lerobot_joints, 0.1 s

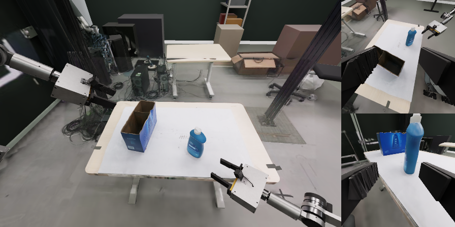R joints 117 -44 -117 -97 43 -9 1, 561 -204 97, 64 74 -21, 76 -65 0, 72. L joints -2 43 -67 -90 -86 82 18, 715 226 360, 22 -73 -65, -96 -29 0, 72. Base. Camera 296 -2 680, 72 1 -69, 1 -100 0
{"right_j1.pos": 116.8, "right_j2.pos": -43.5, "right_j3.pos": -117.1, "right_j4.pos": -97.2, "right_j5.pos": 42.6, "right_j6.pos": -9.1, "right_j7.pos": 0.8, "right_grip.pos": 100, "left_j1.pos": -2.5, "left_j2.pos": 43.1, "left_j3.pos": -66.6, "left_j4.pos": -90.3, "left_j5.pos": -86.3, "left_j6.pos": 82.0, "left_j7.pos": 18.3, "left_grip.pos": 100, "forward.pos": 0.0, "left.pos": 0.0, "turn_left.pos": 0.0}

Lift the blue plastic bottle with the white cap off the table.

{"right_j1.pos": 116.8, "right_j2.pos": -43.5, "right_j3.pos": -117.1, "right_j4.pos": -97.2, "right_j5.pos": 42.6, "right_j6.pos": -9.0, "right_j7.pos": 0.9, "right_grip.pos": 98, "left_j1.pos": -2.4, "left_j2.pos": 43.0, "left_j3.pos": -66.7, "left_j4.pos": -90.3, "left_j5.pos": -86.3, "left_j6.pos": 82.0, "left_j7.pos": 18.3, "left_grip.pos": 100, "forward.pos": 10.0, "left.pos": 0.0, "turn_left.pos": 0.0}
